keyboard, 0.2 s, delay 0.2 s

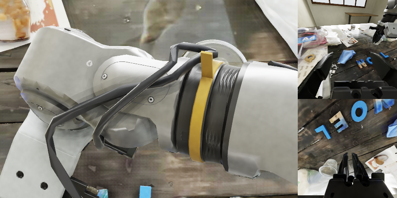R -58 627 124, 1 100 1, -90 1 43, 9. L -271 558 26, 37 25 90, 93 -8 -36, 82. Camera 704, -1 97 23, 100 1 0

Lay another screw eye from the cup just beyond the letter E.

R> d36 f1 w17 e3 x1
